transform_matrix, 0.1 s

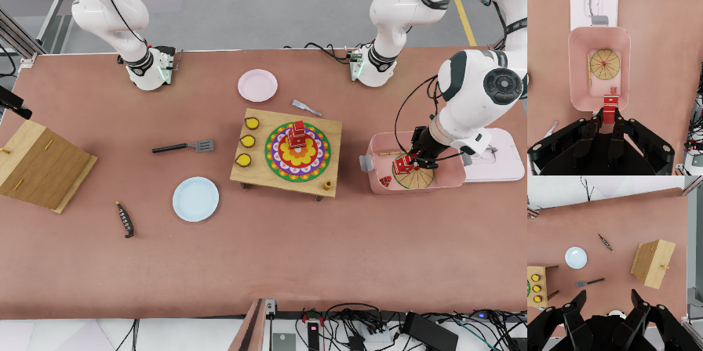R 515 -578 514, 0 3 -100, -12 -99 -3, 89. L 538 481 281, -1 4 -100, 100 7 -1, 26. Camera 869 35 1046, -34 -2 -94, 0 100 -2
right matrix: 0.992 -0.124 0.002 0.515 -0.124 -0.992 0.035 -0.578 -0.002 -0.035 -0.999 0.514; gripper: 0.089
left matrix: -0.068 0.998 -0.013 0.538 0.997 0.069 0.036 0.481 0.037 -0.011 -0.999 0.281; gripper: 0.026

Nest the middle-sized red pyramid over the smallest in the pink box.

left matrix: -0.076 0.997 -0.005 0.534 0.997 0.076 0.001 0.494 0.001 -0.005 -1.000 0.249; gripper: 0.000
